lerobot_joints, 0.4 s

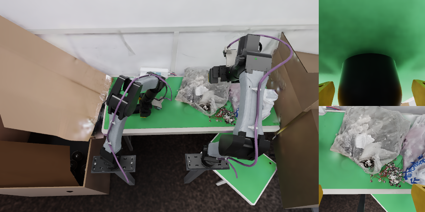R joints -12 76 98 -82 -5 -12, 276 -274 328, 50 -2 -86, 2 -100 3, 93. L joints -32 123 85 -68 -18 50, 304 101 26, -7 40 -91, -99 -11 3, 79. Camera -194 20 899, 51 -2 -86, -3 -100 1
{"right_j1.pos": -12.1, "right_j2.pos": 76.2, "right_j3.pos": 98.1, "right_j4.pos": -82.1, "right_j5.pos": -5.2, "right_j6.pos": -12.1, "right_grip.pos": 100, "left_j1.pos": -31.6, "left_j2.pos": 123.1, "left_j3.pos": 84.6, "left_j4.pos": -68.2, "left_j5.pos": -17.6, "left_j6.pos": 49.7, "left_grip.pos": 85}

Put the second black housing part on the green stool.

{"right_j1.pos": -12.1, "right_j2.pos": 76.2, "right_j3.pos": 98.1, "right_j4.pos": -82.1, "right_j5.pos": -5.2, "right_j6.pos": -12.1, "right_grip.pos": 100, "left_j1.pos": -31.1, "left_j2.pos": 122.5, "left_j3.pos": 83.2, "left_j4.pos": -66.4, "left_j5.pos": -18.2, "left_j6.pos": 49.8, "left_grip.pos": 49}
